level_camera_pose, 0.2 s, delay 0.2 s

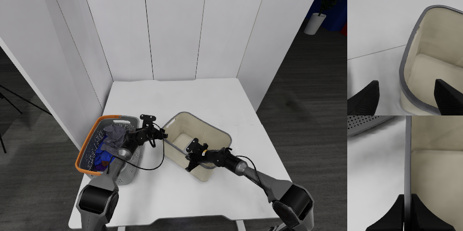R 77 772 434, -50 76 42, 61 -4 79, 6. L -83 713 555, 34 64 69, 93 -13 -33, 60. Camera 968, 0 73 68, 100 0 0
R519693358450576542561496579006 L479678389534564569593487467060

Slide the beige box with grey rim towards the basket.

R518695357450578538560500580000 L481680393534562570593486467058
